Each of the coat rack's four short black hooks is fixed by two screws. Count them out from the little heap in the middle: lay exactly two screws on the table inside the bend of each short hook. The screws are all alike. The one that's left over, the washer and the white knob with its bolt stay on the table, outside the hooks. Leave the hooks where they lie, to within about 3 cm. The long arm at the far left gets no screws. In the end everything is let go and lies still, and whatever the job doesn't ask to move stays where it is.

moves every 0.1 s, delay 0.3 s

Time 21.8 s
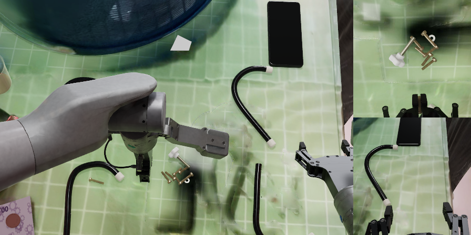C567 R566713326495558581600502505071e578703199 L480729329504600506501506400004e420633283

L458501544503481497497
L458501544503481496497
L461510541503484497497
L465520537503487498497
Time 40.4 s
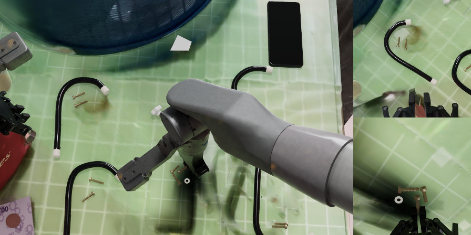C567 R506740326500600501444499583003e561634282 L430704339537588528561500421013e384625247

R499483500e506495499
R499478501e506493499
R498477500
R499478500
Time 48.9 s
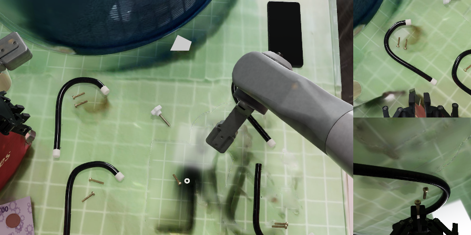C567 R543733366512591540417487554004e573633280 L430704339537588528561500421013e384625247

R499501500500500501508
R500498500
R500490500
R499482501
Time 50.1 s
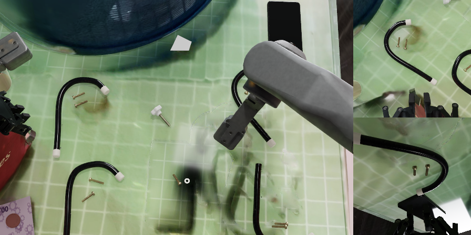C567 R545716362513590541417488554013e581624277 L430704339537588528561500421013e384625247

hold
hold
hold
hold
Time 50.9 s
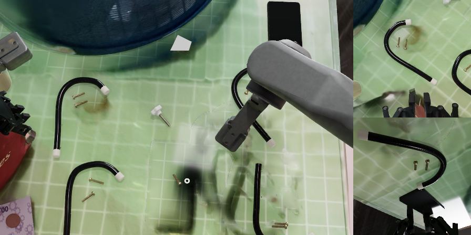C567 R545714360513590541417487554013e583621276 L430704339537588528561500421013e384625247

hold
hold
hold
hold
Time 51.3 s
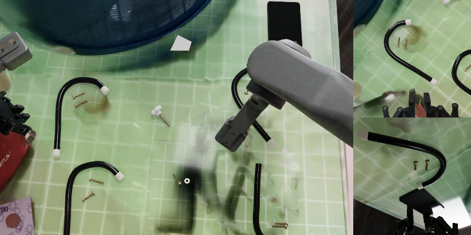C567 R545714360513590541417487554013e583621276 L430704339537588528561500421013e384625247

hold
hold
hold
hold
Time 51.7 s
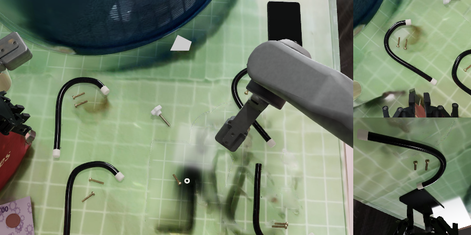C567 R545714360513590541417487554013e583621276 L430704339537588528561500421013e384625247

done
